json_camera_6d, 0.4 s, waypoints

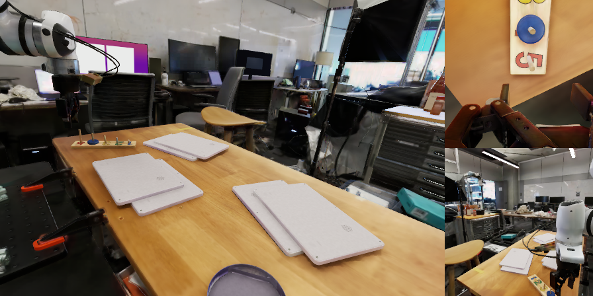R -534 -86 824, -8 94 34, 25 35 -90, 67. Camera 333, 8 -94 -34
{"arm": {"position": [-0.534, -0.086, 0.824], "rotation": [0.965, -0.008, 0.263, 0.249, 0.346, -0.904], "gripper": 0.067}}

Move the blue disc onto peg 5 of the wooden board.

{"arm": {"position": [-0.484, -0.064, 0.853], "rotation": [0.965, -0.004, 0.261, 0.246, 0.347, -0.905], "gripper": 0.067}}
